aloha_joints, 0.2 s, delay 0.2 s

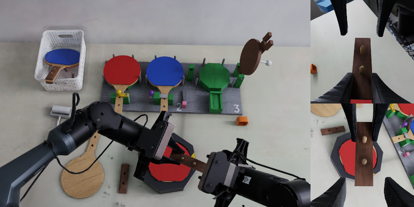R joints 17 52 -48 24 59 -63, 192 -164 261, 41 49 -77, 90 -35 26, 45. L joints -39 102 -79 -59 58 106, 224 -89 247, -15 -79 -59, -90 36 -25, 23. Camera -2 -50 946, 46 2 -89, 4 -100 0
[-0.678, 1.784, -1.380, -1.024, 1.016, 1.847, 0.23, 0.300, 0.914, -0.839, 0.426, 1.025, -1.107, 0.45]

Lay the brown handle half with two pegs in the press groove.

[-0.678, 1.783, -1.380, -1.024, 1.016, 1.847, 0.00, 0.306, 0.918, -0.838, 0.430, 1.025, -1.096, 0.46]
